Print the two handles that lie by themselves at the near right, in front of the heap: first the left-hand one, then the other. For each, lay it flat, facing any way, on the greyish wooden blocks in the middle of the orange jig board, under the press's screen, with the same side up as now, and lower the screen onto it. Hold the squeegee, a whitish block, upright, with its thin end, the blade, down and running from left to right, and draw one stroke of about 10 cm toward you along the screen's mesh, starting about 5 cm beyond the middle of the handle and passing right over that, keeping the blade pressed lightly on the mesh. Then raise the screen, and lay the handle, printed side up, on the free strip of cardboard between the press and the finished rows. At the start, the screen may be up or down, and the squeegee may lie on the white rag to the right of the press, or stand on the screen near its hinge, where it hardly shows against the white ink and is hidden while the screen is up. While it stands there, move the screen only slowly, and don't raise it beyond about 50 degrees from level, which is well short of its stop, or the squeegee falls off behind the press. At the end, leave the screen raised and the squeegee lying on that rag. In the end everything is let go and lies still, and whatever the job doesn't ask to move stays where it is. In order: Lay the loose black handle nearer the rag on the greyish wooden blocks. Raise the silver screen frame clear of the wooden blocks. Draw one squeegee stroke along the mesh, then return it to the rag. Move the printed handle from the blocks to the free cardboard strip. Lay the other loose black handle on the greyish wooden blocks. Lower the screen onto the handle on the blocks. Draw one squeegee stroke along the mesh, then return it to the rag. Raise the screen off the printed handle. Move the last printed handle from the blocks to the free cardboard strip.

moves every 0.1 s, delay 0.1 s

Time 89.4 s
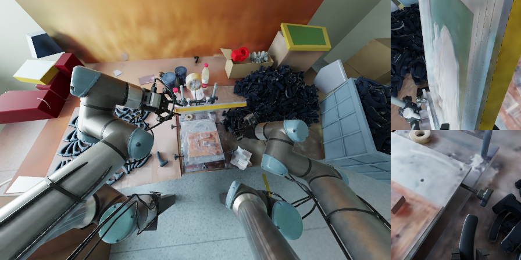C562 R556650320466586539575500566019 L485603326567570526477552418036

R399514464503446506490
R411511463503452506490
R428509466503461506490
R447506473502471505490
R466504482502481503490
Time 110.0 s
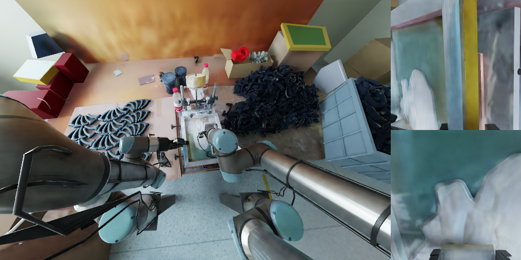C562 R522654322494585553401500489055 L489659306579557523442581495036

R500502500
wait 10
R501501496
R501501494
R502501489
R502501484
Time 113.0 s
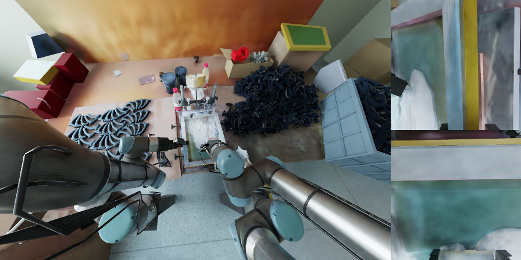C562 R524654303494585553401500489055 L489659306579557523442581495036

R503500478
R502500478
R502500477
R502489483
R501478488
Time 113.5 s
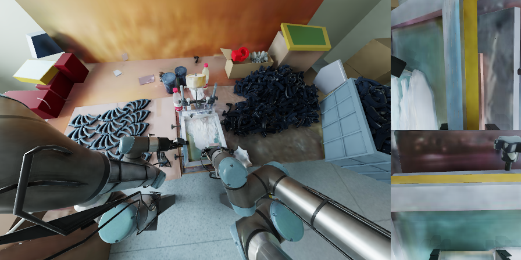C562 R524654297494585553401500489055 L489659306579557523442581495036

R520465498493504502490
R537455506487507504490
R555449511480510507490
R566445514476512509490
R554456510481509508490
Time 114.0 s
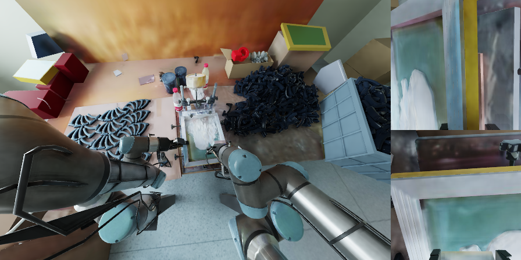C562 R532645297494589545400497494055 L489659306579557523442581495036

R547462508484510508490
R540467506486510507490
R537470507486512507490
R537470508486513507490
R538470508486514507490
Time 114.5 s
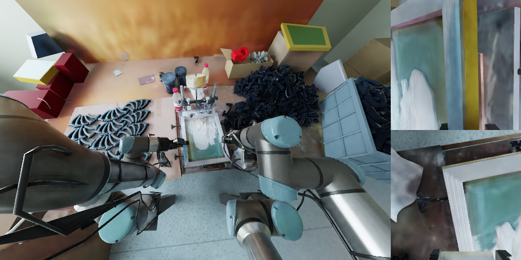C562 R547633299491596528401489507055 L489659306579557523442581495036

R538470508485515507490
R538470508485516507490
R538470509485516507490
R529477507489512505490
R520484505493509504490
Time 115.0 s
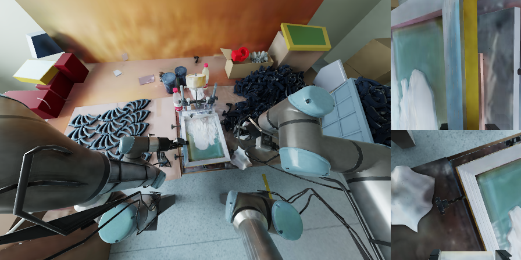C562 R558625302487598515404484524055 L489659306579557523442581495036

R511491503496505502490
R506495501498502501490
R503497501
R501498500
hold
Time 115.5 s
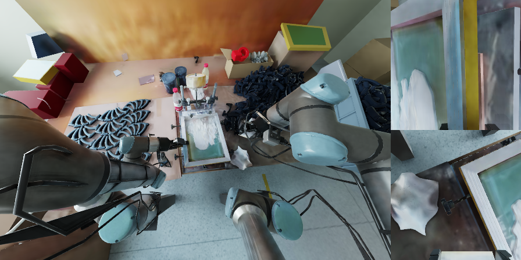C562 R562622302486598511406483530055 L489659306579557523442581495036

hold
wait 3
R502505501498501501490
R507518501493503502490
R514538501484506505490
R522561498474510508490
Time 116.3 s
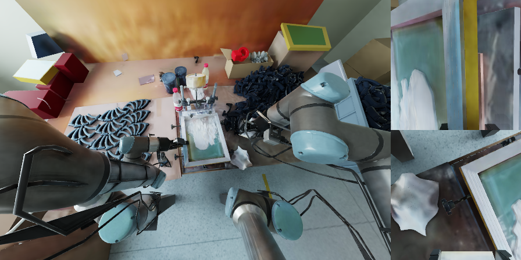C562 R562623303485598509407483531055 L489659306579557523442581495036

R528581491464514512490
R531595482456517515490
R531601471451518519490
R527600461448519521490
R521593453448519523490
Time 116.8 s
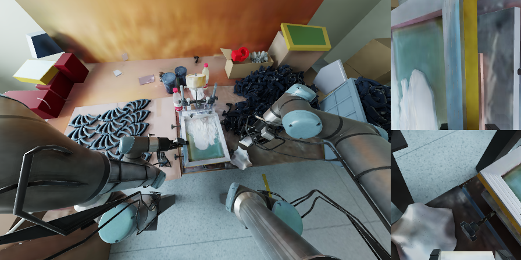C562 R570647300471593476414486550055 L489659306579557523442581495036

R513581449451519524490
R507567450455517523490
R501551455463514520490
R499535465472511516490
R498521476482507511490
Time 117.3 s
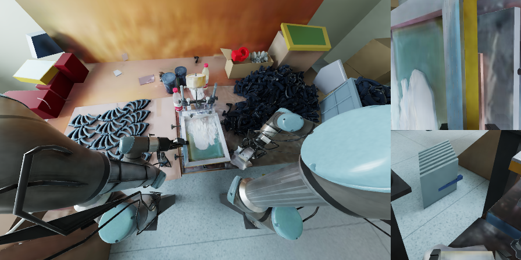C562 R575670286445563445427496569055 L489659306579557523442581495036

R498512485489504506490
R499506492494502503490
R499503496497501502490
R500502497
hold
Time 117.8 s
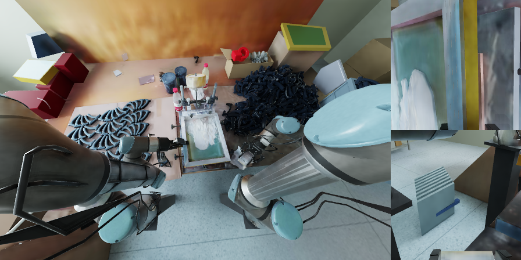C562 R574674282438552441431500572055 L489659306579557523442581495036

hold
hold
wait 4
R500503501
R500507501
R500511501
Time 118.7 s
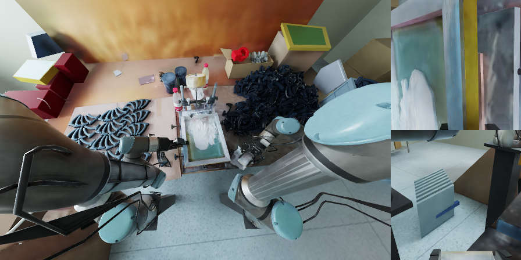C562 R574675281438551441431500572055 L489659306579557523442581495036

R500514501
R499516500
R499517500
R499513500500500500522
R500509500500500500522
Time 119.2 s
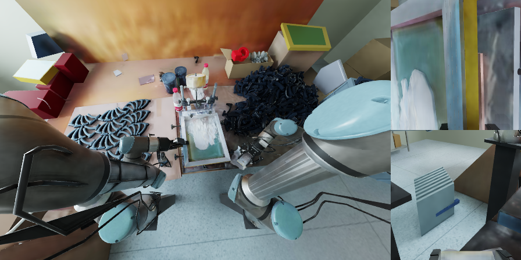C562 R574679281438551441431500572055 L489659306579557523442581495036

R500505500500500500522
R500503500500500500522
R500501500500500500519
hold
hold
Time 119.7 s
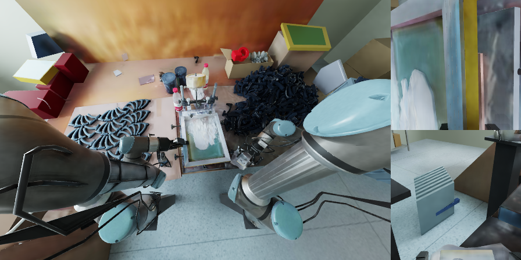C562 R574680281438551441431500572077 L489659306579557523442581495036

hold
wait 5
R501495502
R503489504
R505484505
R506480507
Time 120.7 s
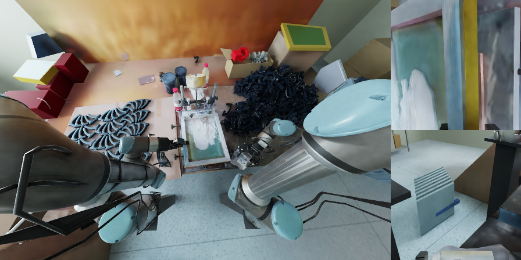C562 R574679281438551441431500572078 L489659306579557523442581495036

R507478507
R506481506
R504484506500501499500 L499498500
R502487506500503498500 L499495499498499500500
R500488508501506497500 L499489499496497498500
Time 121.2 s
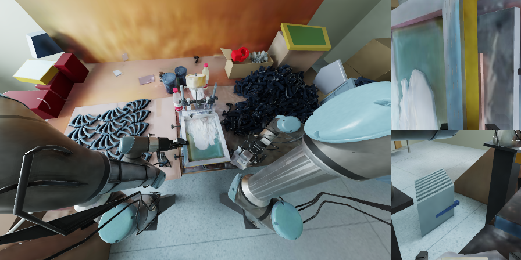C562 R576673283438551441431500572078 L489659306579558522442581495036

R498487510501508496500 L499482498495495495500
R497485513502511495494 L499474498494493492500
R496482515502513494494 L499468498492491490500
R494478518502516493491 L498460499490488488500
R493475521502519492490 L498453501489486486500
